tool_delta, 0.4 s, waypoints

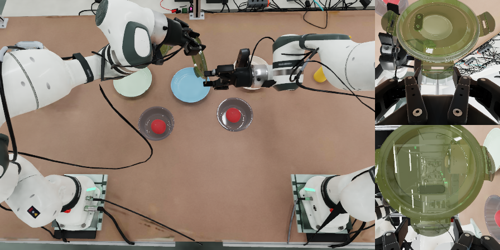R 44 758 435, -100 -2 -4, -2 100 -3, 72. L 23 654 524, 69 67 27, -37 0 93, 53. Camera 1041, -3 95 32, 100 3 0

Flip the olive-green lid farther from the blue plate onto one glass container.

R498501499498503498497 L500500500500500500460
